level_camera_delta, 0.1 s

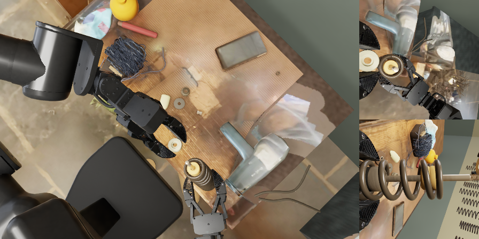R 59 923 -65, -14 28 95, 96 -20 20, 59. L -13 766 15, 56 68 -48, -61 -6 -79, 33. Camera 1061, 0 100 10, 100 0 0

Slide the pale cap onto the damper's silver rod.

R500500500500500500459 L503480483499500497486
